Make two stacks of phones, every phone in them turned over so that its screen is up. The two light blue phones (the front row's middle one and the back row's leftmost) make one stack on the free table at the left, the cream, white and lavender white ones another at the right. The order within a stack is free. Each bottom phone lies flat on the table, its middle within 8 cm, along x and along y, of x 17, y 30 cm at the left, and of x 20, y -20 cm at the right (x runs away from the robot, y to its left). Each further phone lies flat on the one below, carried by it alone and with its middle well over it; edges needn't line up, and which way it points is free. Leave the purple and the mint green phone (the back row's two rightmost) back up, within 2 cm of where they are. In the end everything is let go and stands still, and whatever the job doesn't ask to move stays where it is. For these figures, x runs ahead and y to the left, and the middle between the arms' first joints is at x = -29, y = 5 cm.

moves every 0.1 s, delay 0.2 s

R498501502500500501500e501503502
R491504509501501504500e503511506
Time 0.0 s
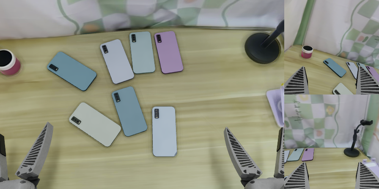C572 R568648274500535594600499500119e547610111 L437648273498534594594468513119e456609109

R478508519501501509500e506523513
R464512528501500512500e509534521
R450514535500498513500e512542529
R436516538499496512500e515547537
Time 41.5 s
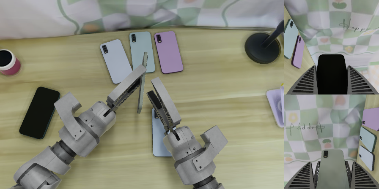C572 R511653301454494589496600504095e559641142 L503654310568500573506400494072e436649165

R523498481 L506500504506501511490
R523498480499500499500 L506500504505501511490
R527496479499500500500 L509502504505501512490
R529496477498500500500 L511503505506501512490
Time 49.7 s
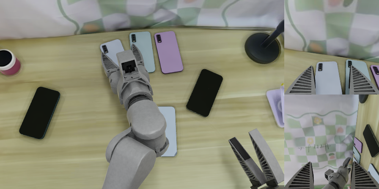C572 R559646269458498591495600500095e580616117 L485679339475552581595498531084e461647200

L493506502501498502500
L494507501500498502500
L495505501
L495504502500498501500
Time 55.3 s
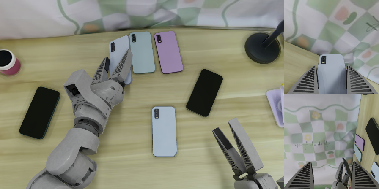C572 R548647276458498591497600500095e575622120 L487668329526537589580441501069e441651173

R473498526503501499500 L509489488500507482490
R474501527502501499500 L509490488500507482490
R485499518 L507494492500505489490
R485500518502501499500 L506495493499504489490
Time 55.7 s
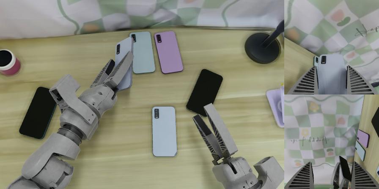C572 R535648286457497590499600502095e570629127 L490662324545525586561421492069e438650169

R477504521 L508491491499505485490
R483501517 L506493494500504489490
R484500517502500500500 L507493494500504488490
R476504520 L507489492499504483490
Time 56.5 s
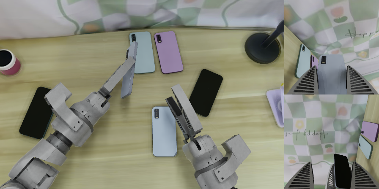C572 R519651297456496590501600505095e561639138 L494658319559510580530405490069e438650167

R475503519502500500500 L506490493498503480490e499500500
R485501513 L502495496499501488490
R487499510 L502495497499501492490
R485500508 L503490496500501493490
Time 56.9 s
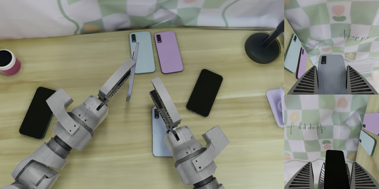C572 R509654303456495589501600506095e556641143 L496656316562498578507401492069e438650167

R484501508 L503492496500501493490
R491500506 L502493497500500495490
R492498505 L501496498e494499498
R492497504 L500496499e491499499
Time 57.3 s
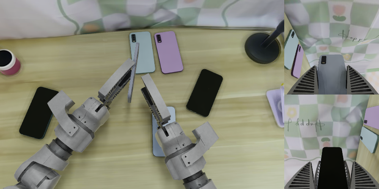C572 R504655305456495589501600507095e553642145 L497654315562494578499400492069e438650166

R492497503 L497497501
R493498503 L498496502
R493499503 L500496501
R495499503 L500496501
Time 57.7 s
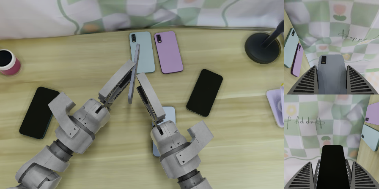C572 R501654305456494589501600507095e551643146 L497654314562493578499400493069e437649166

R496499503 L499497501
R495498503 L500498501
R495498502
R497498502
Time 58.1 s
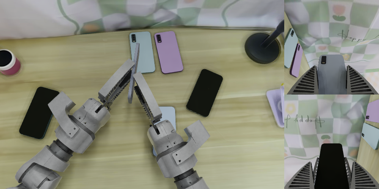C572 R499654305456494589501600507095e550643146 L497654314562493578498400492069e437649166

R499499502
R499499502
R499499502
hold
hold
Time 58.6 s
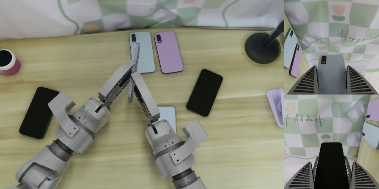C572 R498654306456494590501600507095e550643146 L497653315562493578498400492069e437649166

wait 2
R499500500500500500460
R499500500500500500460
R499500500500500500475
R499500500500500500480
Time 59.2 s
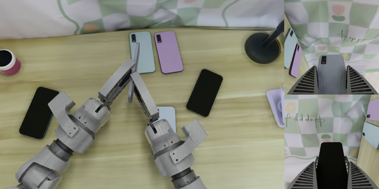C572 R498654306456494590501600507072e549643146 L497654315562493578498400492069e437649166

R499500500500500500480
R500500500500500500480
L500499499500500500528
L500499499500500500528
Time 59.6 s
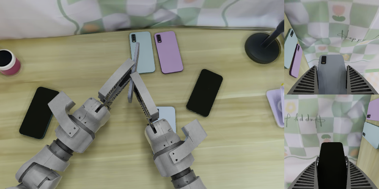C572 R498654306456494590501600507072e549643147 L497654315562493578498400492069e437649166

L500500499500500500522
L500501499500500500505
hold
hold
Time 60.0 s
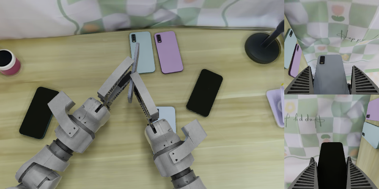C572 R498654306456494590501600507072e549643147 L497653315562492578498400492094e437649166

hold
L493501501
L487501502
R506501500500500496490 L478499505
R513502499499500492490 L472497507501502501500
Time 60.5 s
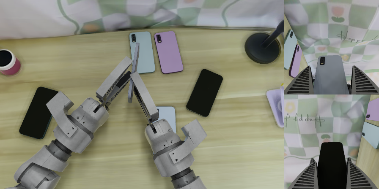C572 R498654306456494590501600507072e550643146 L495653315562492578498400492095e436649166

R520505498498500486490 L474495507502502501500
R521507497498500482490 L480494507502502500500
R523508497498500480490 L490496504
R525509497497500479490 L497498502
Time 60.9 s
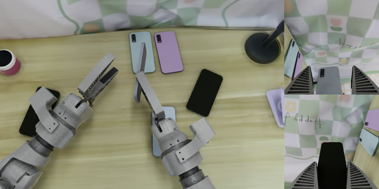C572 R503655306456501590515599506072e553643146 L485652317563492577499400490095e430649169

R526509497497500479490 L500498500
R527509497497500480490
R528510497497500480490
R528511497497500479490
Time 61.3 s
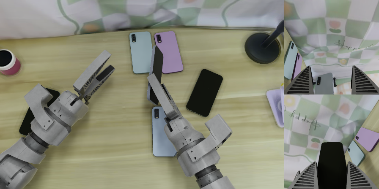C572 R515659306460519590545589501072e562643145 L483651318563491577498401490095e428648171

R529511498497500479490
R529511499497500480490
R529511500497501480490
R529511500497501479490
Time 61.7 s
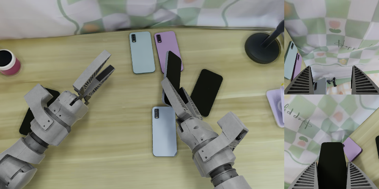C572 R527664305468533589568573497072e569643146 L483651318563491577498401490095e428648171

R528510500497500479490
R528510501497500479490
R527511501498500480490
R525512501498500480490
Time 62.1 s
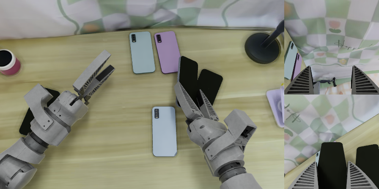C572 R538670305481545587586551493071e576643150 L483651318563491577498401490095e428648171

R520514500496500480490
R519513501496500480490
R517512502497500480490
R516513502497500480490
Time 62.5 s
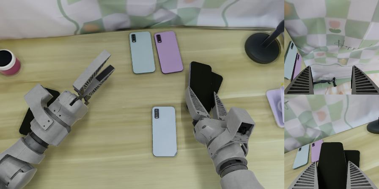C572 R546675305493552585596528491071e579644154 L483651318563491577498401490095e428648171

R511508502498500487490e490505508
R508507502499500492490e486504502
R506511500499501494490
R504511500499500494490
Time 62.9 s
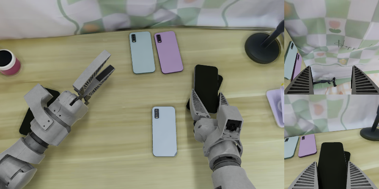C572 R551680306505555584599505491071e579646159 L483651318563491577498401490095e428648171

R504509501499500497490
R504508501e488501495
R503507500e485501493
R502509497
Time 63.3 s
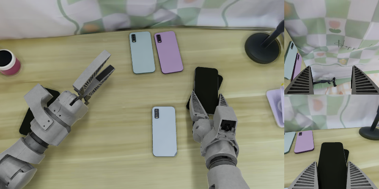C572 R552683306507555583600501491071e577646159 L483651318563491577498401490095e428648171

R503509498
R503508499
R502507499
R501505499e494500496
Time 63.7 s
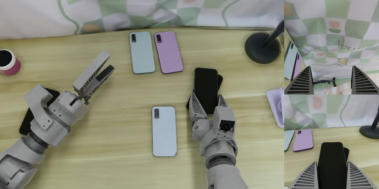C572 R552686306508555583600500491071e573647158 L483651318563491577498401490095e428648171

R501503499e494500496
R501503498
R503502498
R503502498
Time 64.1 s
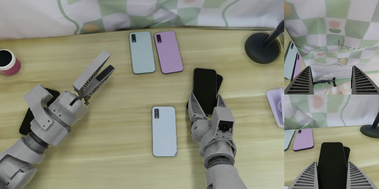C572 R551686306507555583600501491071e572647157 L483651318563491577498401490095e428648171

R503502499
R503501499
R502501499
R501500500
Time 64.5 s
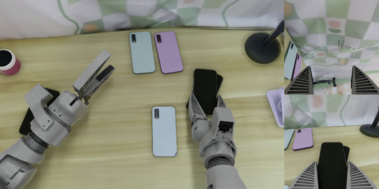C572 R552687306507555583600500491071e572647157 L483651318563491577498401490095e428648171

hold
hold
R500500500500500500519
R500500500500500500519
R500500500500500500516
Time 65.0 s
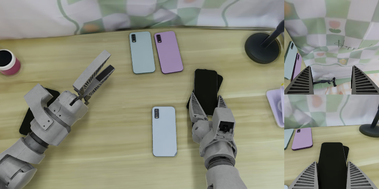C572 R552687306508555583600500491072e572647157 L483651318563491577498401490095e428648171

hold
hold
hold
hold
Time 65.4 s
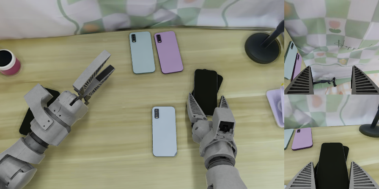C572 R552687306508555583600500491088e572647157 L483651318563491577498401490095e428648171

R500492500
R500484500
R492475492503498502500
R485469485506496504500
R479477477506495505500e510485465
R477485474506494504500e511482463
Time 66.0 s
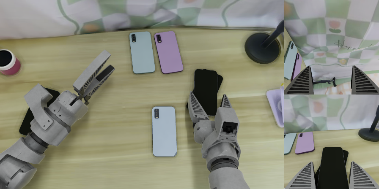C572 R551680304506553584600502492088e572646155 L483651318563491577498401490095e428648171

R474490473505494504500
R472495473502495502500
R470498473500497500500
R471498474500498500500
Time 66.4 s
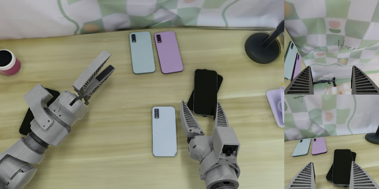C572 R541673293496547588600508500088e576639141 L483651318563491577498401490095e428648171

R482498484
R482504485498499498500
R477508482497500497500
R477507484497500497500
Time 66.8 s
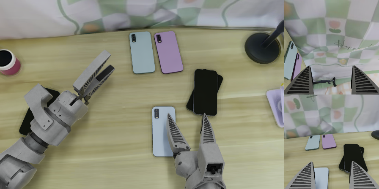C572 R533673286495547588600507502088e576636137 L483651318563491577498401490095e428648171

R485504490498500498500
R490508495498501498500e480501496
R492511497498501498500e478500495
R490513495
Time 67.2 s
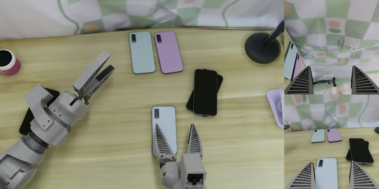C572 R526676281498551586600502501088e572636135 L483651318563491577498401490095e428648171

R492511495498500500500
R493508496498500500500e487499497
R495506498e485499497
R493507496498500500500
